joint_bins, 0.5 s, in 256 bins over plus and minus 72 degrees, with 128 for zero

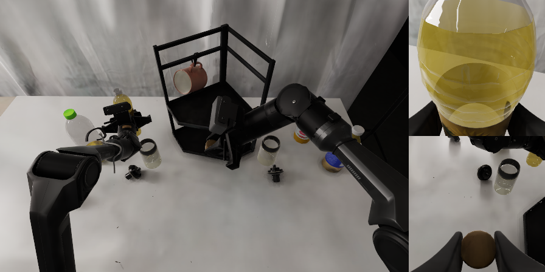R joints 28 100 -93 43 66 -73, 329 12 263, 6 71 -70, 100 -7 2, 30. L joints -8 125 -72 -43 -37 26, 570 327 107, 89 32 -33, 34 -94 -1, 58. Camera 2 1 717, 62 5 -79, 5 -100 -3

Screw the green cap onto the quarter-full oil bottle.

128 128 128 128 128 128 71 128 114 127 124 137 139 44
